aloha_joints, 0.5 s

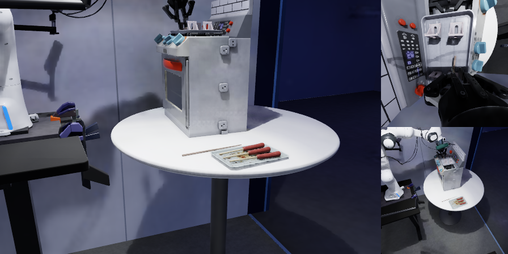R joints 9 10 0 -100 -7 121 -68, 656 84 407, 18 -7 -98, -97 15 -19, 20. Camera 134 -1094 367, 41 86 -29, 90 -43 0
[0.154, 0.177, 0.002, -1.746, -0.118, 2.109, -1.192, 0.23]

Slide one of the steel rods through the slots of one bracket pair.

[0.158, 0.202, -0.002, -1.724, -0.151, 2.104, -1.158, 0.24]
